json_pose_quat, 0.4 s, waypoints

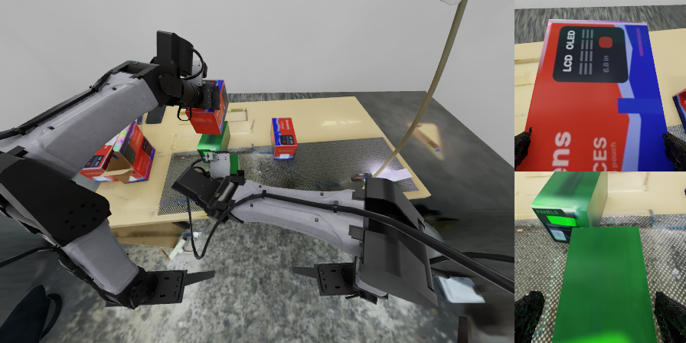R 313 90 130, 79 10 -60, 7 -99 -7, 94. L 543 145 256, 76 -11 -64, -12 -99 3, 87. Camera 47 -14 566, 53 -3 -85, -4 -100 1
{"right": {"position": [0.313, 0.090, 0.130], "rotation": [0.048, -0.894, -0.017, -0.445], "gripper": 0.094}, "left": {"position": [0.543, 0.145, 0.256], "rotation": [0.038, 0.904, -0.049, 0.422], "gripper": 0.087}}

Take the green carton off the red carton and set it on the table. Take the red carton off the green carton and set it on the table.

{"right": {"position": [0.302, 0.060, 0.170], "rotation": [0.081, -0.889, -0.080, -0.444]}, "left": {"position": [0.501, 0.106, 0.266], "rotation": [0.085, 0.892, -0.161, 0.414], "gripper": 0.070}}
